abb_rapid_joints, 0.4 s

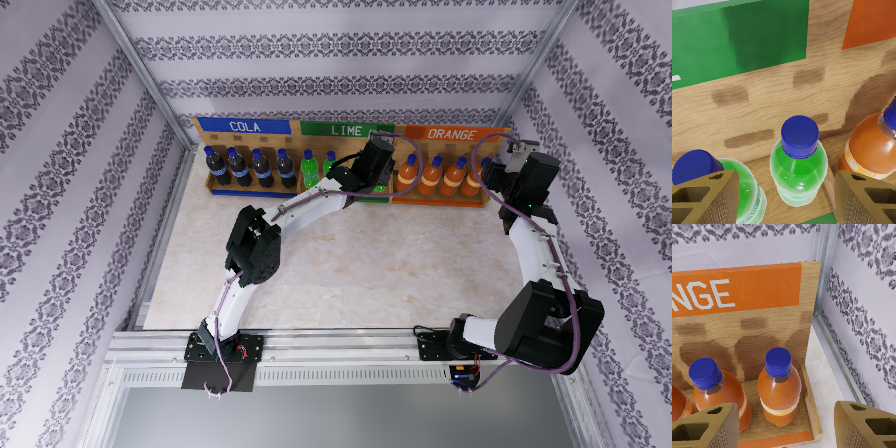R joints -20 76 55 -3 -7 -3, 407 -429 239, 89 -20 -41, -21 -98 1, 47. L joints -45 128 114 -18 -23 -12, 476 -114 195, 82 -30 -49, -36 -93 -3, 47. Camera -104 1 848, 49 1 -87, 0 -100 -1
T_ROB_R: MoveAbsJ [-19.9,75.7,55.1,-3.3,-6.5,-3.2], vmax, fine, tool0;
T_ROB_R: g_MoveTo 46.9;
T_ROB_L: MoveAbsJ [-45.5,127.7,114.4,-17.7,-23.4,-11.7], vmax, fine, tool0;
T_ROB_L: g_MoveTo 47.2;

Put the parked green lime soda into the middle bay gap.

T_ROB_R: g_MoveTo 47.5;
T_ROB_L: MoveAbsJ [-48.0,120.8,108.2,-15.1,-25.9,-13.2], vmax, fine, tool0;
T_ROB_L: g_MoveTo 47.6;
